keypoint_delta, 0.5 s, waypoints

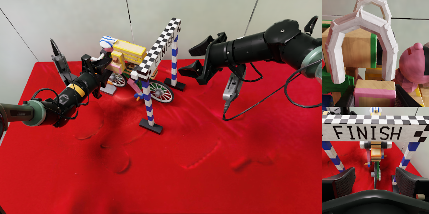R 59 445 411, -74 57 35, 42 0 91, 67. L -184 525 479, 54 12 83, 6 -99 10, 32. Camera 693, -3 85 52, 100 4 0

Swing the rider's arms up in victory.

R501500499497500497501500505 L490501505501504498503496499
